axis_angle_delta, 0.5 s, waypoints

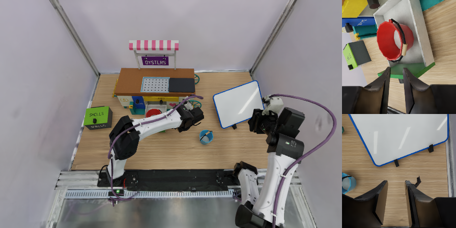R 207 -351 234, 82 -1 -57, -1 -100 1, 31. L 285 57 130, 67 37 -64, -31 -65 -69, 19. Camera -116 13 863, 51 2 -86, -1 -100 -2

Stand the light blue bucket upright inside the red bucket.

right position: 0.0 0.0 0.0; rotation: 0.45 0.61 0.65 0.1; gripper: 3.1
left position: 0.1 -0.2 1.0; rotation: -0.38 -0.92 0.00 1.9; gripper: 1.8
